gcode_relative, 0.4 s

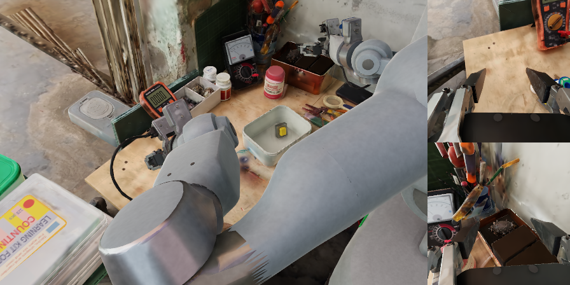R 441 -385 164, 79 -46 -41, -51 -86 0, 81. L 497 228 146, 64 -14 -75, -25 -97 -4, 63. Camera 17 611 864, 42 -52 -75, -78 -62 -1

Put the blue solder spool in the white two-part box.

T1 G91 G1 X0.0 Y0.0 Z0.0 A0.0 B0.0 C0.0 S81.4
T2 G91 G1 X-29.3 Y-73.9 Z-27.2 A7.5 B2.8 C1.8 S66.8
